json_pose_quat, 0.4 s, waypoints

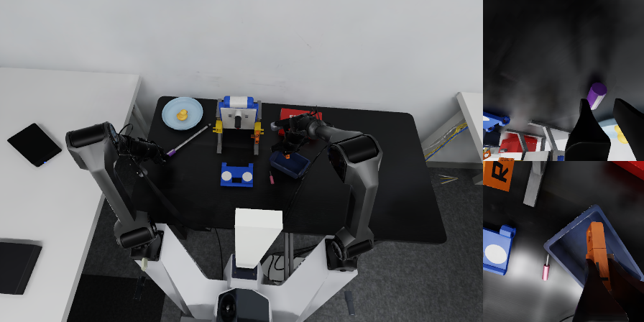R 364 -150 99, 13 5 -99, 34 -94 0, 13. L 358 340 44, 36 -35 -86, 69 72 -1, 33. Camera -150 14 988, 46 1 -89, 5 -100 2
{"right": {"position": [0.364, -0.150, 0.099], "rotation": [0.013, -0.983, -0.171, -0.066], "gripper": 0.013}, "left": {"position": [0.358, 0.340, 0.044], "rotation": [0.243, 0.358, 0.896, -0.100], "gripper": 0.033}}

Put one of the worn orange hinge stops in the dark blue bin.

{"right": {"position": [0.359, -0.150, 0.079], "rotation": [0.012, -0.983, -0.170, -0.065], "gripper": 0.008}, "left": {"rotation": [0.244, 0.364, 0.894, -0.097], "gripper": 0.034}}
